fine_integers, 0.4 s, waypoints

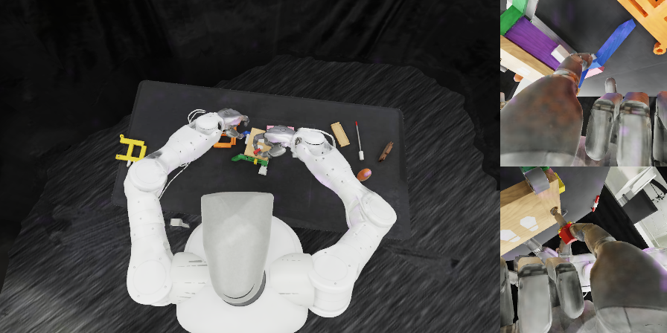R 456 -40 156, -28 64 -71, -89 -45 -5, 8, tips -39 -87 193, -39 -101 194, -24 -78 98, -3 -82 92, 18 -87 80. L 576 20 83, -4 -34 -94, 97 -24 5, 36, tips -46 71 198, -46 117 198, -25 75 101, -5 78 96, 15 80 86. Camera 42 -27 1288, 30 1 -96, 2 -100 -1
45580,-3978,15642,-21958,13242,8571,807,-3911,-8702,19339,-3931,-10121,19389,-2361,-7799,9816,-262,-8160,9186,1753,-8666,8025,57574,2017,8257,22652,17647,-3503,3588,-4637,7116,19781,-4630,11655,19842,-2542,7490,10056,-518,7759,9597,1522,8040,8578

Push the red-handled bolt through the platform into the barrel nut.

45226,-4147,15611,-21931,13257,8601,0,-3920,-8679,19355,-3930,-10117,19387,-2362,-7800,9815,-267,-8167,9178,1753,-8666,8024,57601,2036,8278,22637,17644,-3513,3495,-4640,7112,19783,-4637,11676,19847,-2544,7492,10053,-518,7760,9597,1516,8051,8569
